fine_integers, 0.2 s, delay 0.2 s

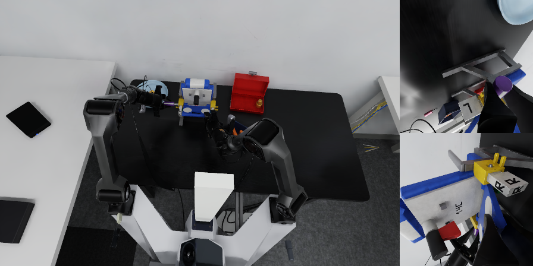R 386 -7 139, 88 34 -35, -37 1 -93, 14. L 462 183 109, 38 -54 -75, 89 -2 46, 20. Camera -150 14 988, 46 1 -89, 5 -100 2
38599,-749,13867,-15555,12449,-7001,1363,46250,18334,10887,18502,15686,-838,1976

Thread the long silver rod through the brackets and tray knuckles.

38577,-726,13855,-15545,12468,-6985,0,46025,16380,10890,18584,15767,-1137,864
